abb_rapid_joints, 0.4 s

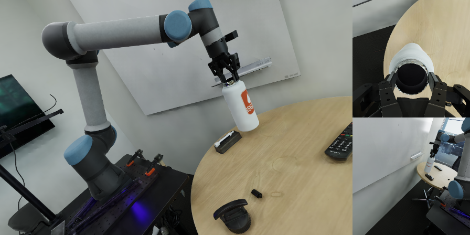R joints -227 -64 87 -112 -90 -37, 376 538 270, -2 -1 -100, 98 -18 -1, 53. Camera 771 -50 455, -79 54 -31, 61 63 -48
MoveAbsJ [-226.8,-63.9,87.2,-112.4,-89.9,-36.5], vmax, fine, tool0;
g_MoveTo 53.3;

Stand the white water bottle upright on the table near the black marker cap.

MoveAbsJ [-226.8,-64.8,86.3,-111.3,-89.9,-36.5], vmax, fine, tool0;
g_MoveTo 13.2;
